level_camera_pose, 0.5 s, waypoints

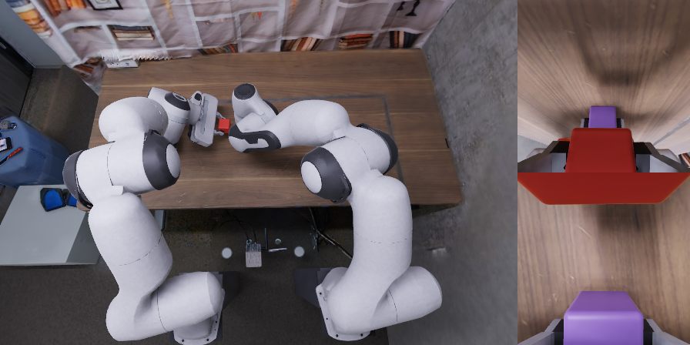R -53 1014 523, 0 100 -1, 8 1 100, 41. L -154 961 531, 79 61 -6, 7 0 100, 41. Camera 1041, -1 94 33, 100 1 0
R487754381500600499508501600041 L461740383579561494507500600041

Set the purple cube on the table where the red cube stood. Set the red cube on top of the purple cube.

R487754381500600499509501600000 L461741383580560495506500600000
